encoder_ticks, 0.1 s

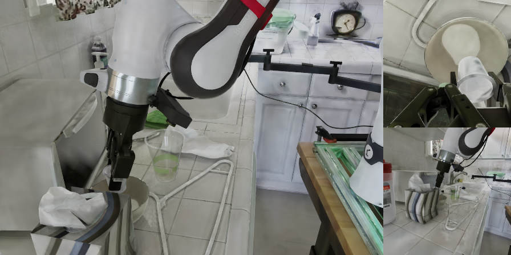R joints -4 17 16 -124 -3 157 -7, 616 138 302, 25 10 -96, -35 94 0, 47. Camera 453 636 673, 2 -89 -46, -100 -2 0
2005,2243,2230,632,2011,3830,1967,47

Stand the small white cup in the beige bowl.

2020,2301,2208,627,1983,3897,1984,6
